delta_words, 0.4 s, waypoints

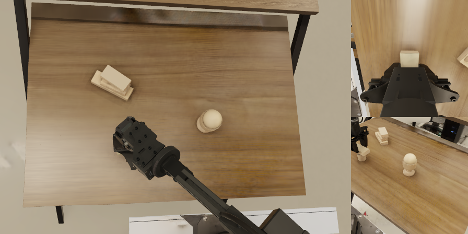R 44 720 83, 0 100 0, -11 0 99, 30. Camera 777, 18 96 20, 98 -19 0

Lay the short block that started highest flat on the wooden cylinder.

R left 1 down 5 ccw 1 close 10
